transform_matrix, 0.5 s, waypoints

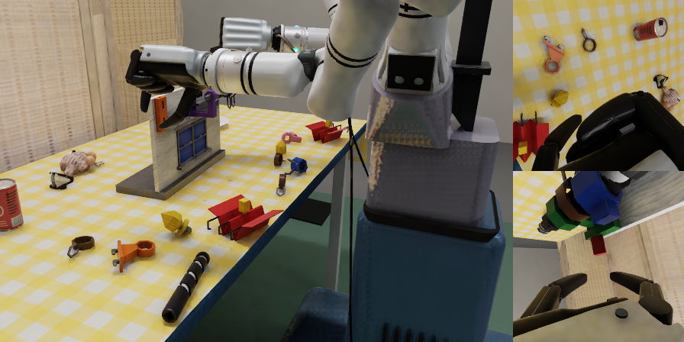R 462 -123 265, 74 -44 -51, 59 78 20, 26, tips -7 75 133, -5 124 139, -14 89 85, -32 88 81, -51 93 79. L 371 303 220, 46 -1 -89, 86 -25 45, 36, tips 13 67 134, 15 125 141, 20 86 84, 37 87 77, 55 94 72. Camera -49 878 391, 36 -86 -35, -92 -39 0
right matrix: -0.313 0.592 0.743 0.462 0.447 0.782 -0.435 -0.123 -0.838 0.196 -0.509 0.265; gripper: 0.026; thumb: -0.007 0.075 0.133; index: -0.005 0.124 0.139; middle: -0.014 0.089 0.085; ring: -0.032 0.088 0.081; little: -0.051 0.093 0.079
left matrix: 0.230 0.856 0.463 0.371 0.968 -0.252 -0.014 0.303 0.104 0.451 -0.886 0.220; gripper: 0.036; thumb: 0.013 0.067 0.134; index: 0.015 0.125 0.141; middle: 0.020 0.086 0.084; ring: 0.037 0.087 0.077; little: 0.055 0.094 0.072

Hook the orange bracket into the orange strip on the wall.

right gripper: 0.033; thumb: -0.007 0.076 0.133
left matrix: 0.031 0.995 0.095 0.365 0.995 -0.039 0.088 0.352 0.092 0.092 -0.992 0.049; gripper: 0.048; thumb: 0.013 0.065 0.135; index: 0.015 0.127 0.142; little: 0.056 0.094 0.073
